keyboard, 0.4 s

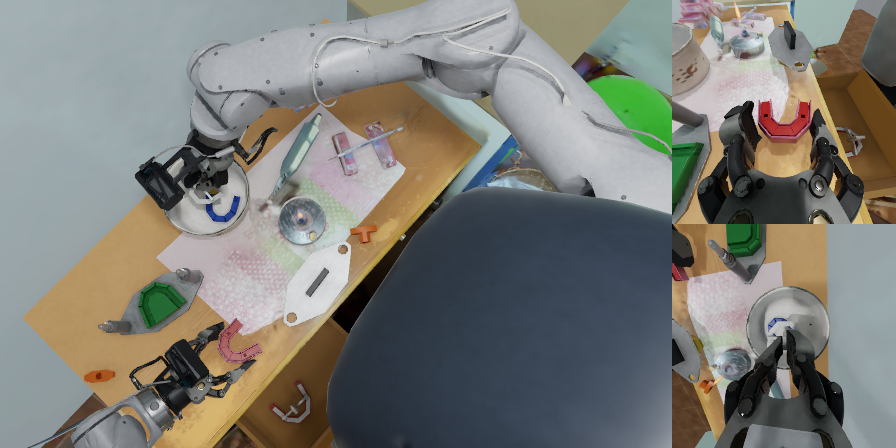R -231 863 245, -37 87 -32, -66 0 75, 4. L -175 948 -24, 72 32 62, 66 -1 -75, 70. Camera 1087, 0 98 20, 100 0 0

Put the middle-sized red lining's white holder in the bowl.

R> a2 f16 w2 e1 x4 L> a1 r1 x41
